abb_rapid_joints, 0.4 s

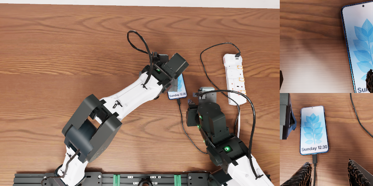R joints 26 49 23 -14 16 13, 267 -172 125, 78 7 -63, 8 -100 0, 38. L joints -46 119 88 -40 -15 -40, 366 -44 68, 41 -3 -91, -4 -100 1, 90. Camera 29 37 898, 33 -2 -94, 1 -100 2
T_ROB_R: MoveAbsJ [26.2,49.4,23.0,-14.2,15.6,13.5], vmax, fine, tool0;
T_ROB_R: g_MoveTo 37.9;
T_ROB_L: MoveAbsJ [-45.8,118.8,88.2,-40.0,-14.7,-39.5], vmax, fine, tool0;
T_ROB_L: g_MoveTo 89.7;

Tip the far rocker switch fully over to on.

T_ROB_R: g_MoveTo 37.6;
T_ROB_L: MoveAbsJ [-45.5,109.8,82.3,-39.5,-19.7,-35.0], vmax, fine, tool0;
T_ROB_L: g_MoveTo 89.8;
